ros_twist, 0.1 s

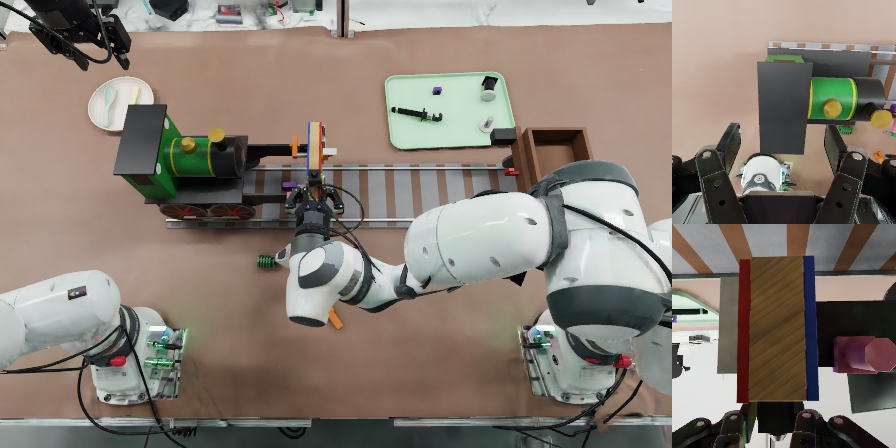R 333 77 195, 96 -2 -27, 1 100 -2, 31. L 444 451 457, 0 0 -100, 3 -100 0, 70. Camera -92 21 1039, 35 1 -94, 0 -100 -1

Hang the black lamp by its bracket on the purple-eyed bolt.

right_twist: {linear: {x: -0.001, y: -0.009, z: -0.001}, angular: {x: 0.00, y: 0.00, z: 0.00}}
right_gripper: {position: 0.000}
left_twist: {linear: {x: 0.000, y: 0.000, z: 0.000}, angular: {x: 0.00, y: 0.00, z: 0.00}}
left_gripper: {position: 0.070}
